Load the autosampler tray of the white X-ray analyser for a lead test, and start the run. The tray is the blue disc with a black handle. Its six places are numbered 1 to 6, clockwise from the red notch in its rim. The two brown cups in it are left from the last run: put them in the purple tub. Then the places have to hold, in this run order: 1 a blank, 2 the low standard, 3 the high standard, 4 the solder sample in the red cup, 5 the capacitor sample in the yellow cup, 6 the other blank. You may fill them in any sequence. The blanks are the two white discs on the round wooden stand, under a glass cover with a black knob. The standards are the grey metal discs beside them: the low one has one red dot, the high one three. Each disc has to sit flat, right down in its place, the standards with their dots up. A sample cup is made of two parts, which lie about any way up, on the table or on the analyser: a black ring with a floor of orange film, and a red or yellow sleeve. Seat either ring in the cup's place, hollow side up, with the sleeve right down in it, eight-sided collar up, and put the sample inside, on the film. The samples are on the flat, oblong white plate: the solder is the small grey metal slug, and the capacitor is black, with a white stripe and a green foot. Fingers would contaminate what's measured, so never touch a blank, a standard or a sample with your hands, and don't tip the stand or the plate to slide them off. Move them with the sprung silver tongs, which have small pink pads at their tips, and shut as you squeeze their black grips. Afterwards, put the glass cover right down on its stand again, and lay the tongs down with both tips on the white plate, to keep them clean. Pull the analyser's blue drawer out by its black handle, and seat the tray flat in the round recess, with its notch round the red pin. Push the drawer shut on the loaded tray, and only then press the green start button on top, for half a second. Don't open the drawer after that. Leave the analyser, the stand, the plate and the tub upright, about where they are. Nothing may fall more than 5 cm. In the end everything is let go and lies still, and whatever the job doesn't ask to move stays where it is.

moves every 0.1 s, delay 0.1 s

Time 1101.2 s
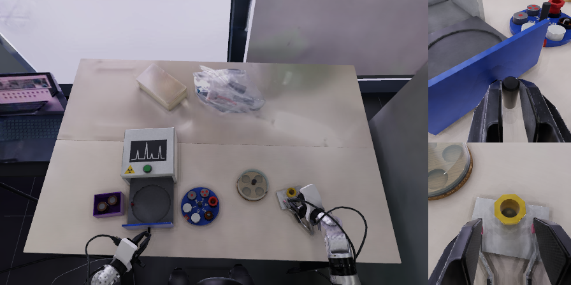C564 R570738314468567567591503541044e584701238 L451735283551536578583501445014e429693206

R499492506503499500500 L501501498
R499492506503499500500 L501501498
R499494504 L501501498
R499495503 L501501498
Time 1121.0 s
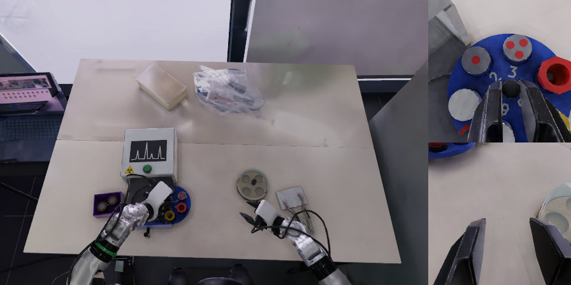C564 R526734303425543550555501583038e582704238 L467733308547575546575493435014e426689248

L475489507504500499490
L479489508505500499490
L481488508505500498490
L478489508505499499490
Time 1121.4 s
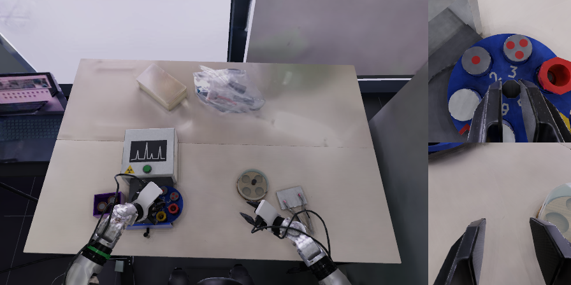C564 R526734303425543550555501583038e582704238 L460733307549574546574492433014e424686245

L482489509504499500490e499500496
L486489509505500500490e500501498
L487489509505499500490
L488490508505499500490
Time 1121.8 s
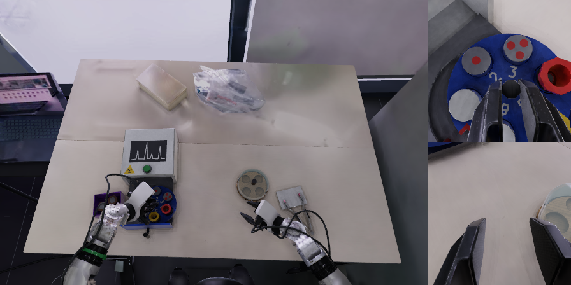C564 R526734303425543550555501583038e582704238 L455733307549575545574492433014e424686244

L488489509505499500490
L488489509505500500490
L488489509505499500490
L489490508505499500490
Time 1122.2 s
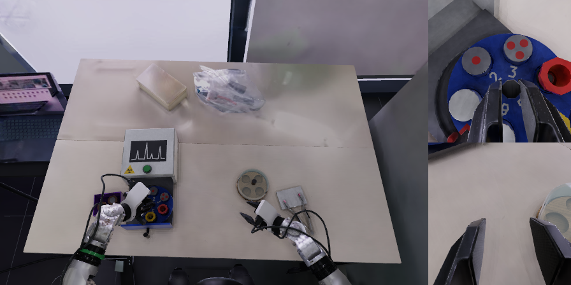C564 R526734303425543550555501583038e582704238 L452733308550574545574491433014e424686243

L493490508504499500490
L495489509505499500490
L496489508505499500490
L497490507504499500490
